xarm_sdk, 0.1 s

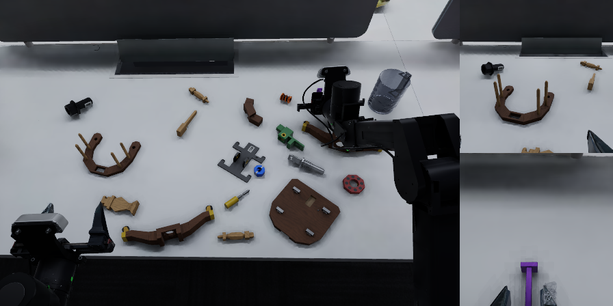R 630 -242 22, 89 4 -46, 4 -100 0, 23. L 245 305 151, 100 2 -10, 2 -100 -1, 88. Camera 4 4 707, 54 2 -84, -1 -100 -3
right.set_servo_cartesian([630.5, -242.2, 22.2, -179.8, -62.4, 2.2])
right.set_gripper_position(222)
left.set_servo_cartesian([245.0, 304.7, 150.6, -176.9, -84.5, -2.0])
left.set_gripper_position(850)

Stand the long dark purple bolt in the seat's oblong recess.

right.set_servo_cartesian([634.4, -242.9, 16.4, -180.6, -61.7, 2.9])
right.set_gripper_position(219)
